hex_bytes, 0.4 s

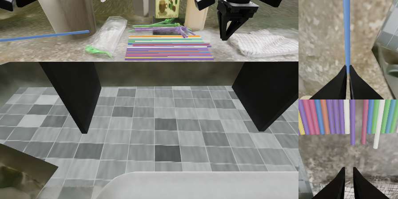R 231 186 454, 0 100 -1, 0 1 100, 11. L -424 170 393, -6 98 20, 26 21 -94, 3. Base. Camera 225, 0 72 70, 100 0 0

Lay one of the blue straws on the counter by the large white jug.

80B7F086B8277E57F4E095E278E88E8448067C9FA8800800800
